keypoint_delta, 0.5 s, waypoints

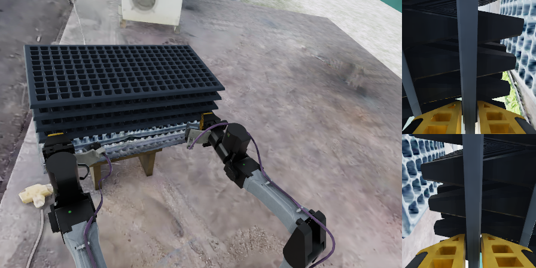R 139 577 687, -44 2 90, 1 -100 3, 9. L -261 567 490, -46 1 89, -2 100 -2, 9. Camera 978, 15 68 72, 98 -22 0

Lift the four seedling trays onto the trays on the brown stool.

R488493506502484501501501499 L486500506507487504506505503
